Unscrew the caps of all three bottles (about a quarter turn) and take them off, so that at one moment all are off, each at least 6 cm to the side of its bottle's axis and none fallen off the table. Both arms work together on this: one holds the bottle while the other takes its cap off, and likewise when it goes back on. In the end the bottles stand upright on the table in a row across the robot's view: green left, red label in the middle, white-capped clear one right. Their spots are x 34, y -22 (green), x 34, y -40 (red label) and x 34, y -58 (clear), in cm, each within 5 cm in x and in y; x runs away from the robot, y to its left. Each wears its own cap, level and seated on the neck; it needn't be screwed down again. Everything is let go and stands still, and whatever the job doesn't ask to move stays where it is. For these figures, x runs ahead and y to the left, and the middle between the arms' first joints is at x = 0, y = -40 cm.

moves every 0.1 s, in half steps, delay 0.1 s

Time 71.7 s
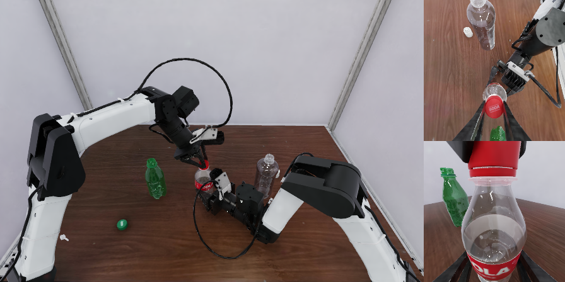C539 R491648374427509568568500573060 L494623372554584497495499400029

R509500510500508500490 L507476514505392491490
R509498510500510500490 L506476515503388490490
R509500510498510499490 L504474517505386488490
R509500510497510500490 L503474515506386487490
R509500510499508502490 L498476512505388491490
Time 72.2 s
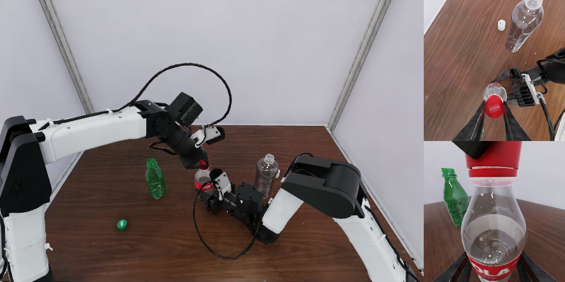C539 R492648374428510569569499573060 L494623373544585529552502414029

R509498508499508502490 L494478508504392495490
R508498506500506500490 L492472506507396495490
R508500506497506500490 L492468506507400495490
R508506506497506497490 L489468507509408495490
R508506506497506497490 L488468505509416495490
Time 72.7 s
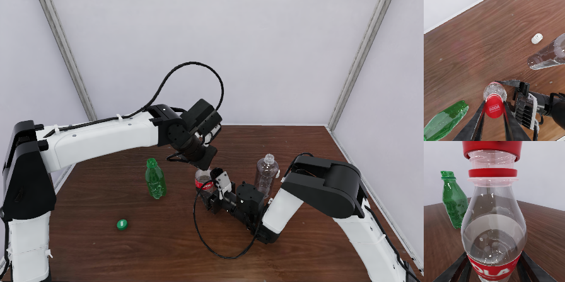C539 R492647375428508569570499572060 L495620373521585549590504456029

R506506505497506497490 L486464504511432496490
R506504505 L481466505510444500490
R505502504 L473466511510460503490
R505500504 L470464514511472506490
R503500503 L472470515508486506490
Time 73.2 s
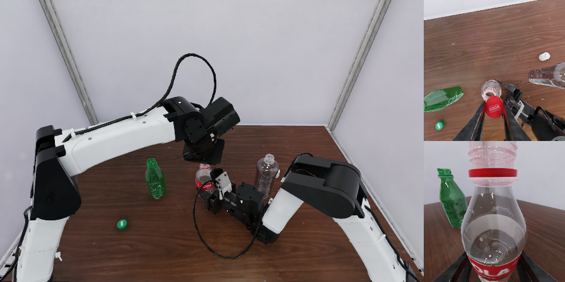C539 R492648375429509570570499571060 L496614372510585552598500482029

R503500503 L475476518503494505490
R503500503 L473476532507498501490
L473470542511500496490
R503500503 L449466567512504495490
L428458586514510496490
